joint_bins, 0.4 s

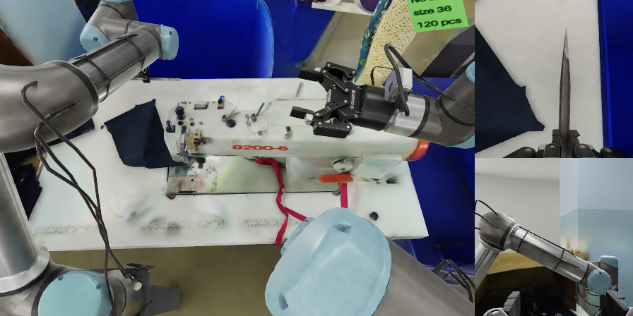R joints 47 -107 115 -6 -28 -1, 349 -121 432, 25 97 1, 97 -25 0, 88. L joints 78 -58 85 -117 -90 79, 686 287 84, -1 0 -100, 100 -3 -1, 12. Camera 9 -4 851, 43 -2 -90, -1 -100 2

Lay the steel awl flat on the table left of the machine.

128 128 128 128 128 128 254 138 135 130 119 128 134 1
